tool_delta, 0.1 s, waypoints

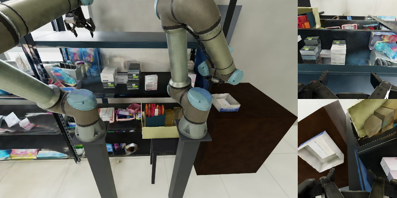R 476 460 940, 20 85 48, -91 -2 41, 68. L -376 156 913, -1 88 47, -100 1 -5, 88. Camera 697, 1 54 84, 100 -2 0

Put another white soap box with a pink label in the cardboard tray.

R476574486528483535507
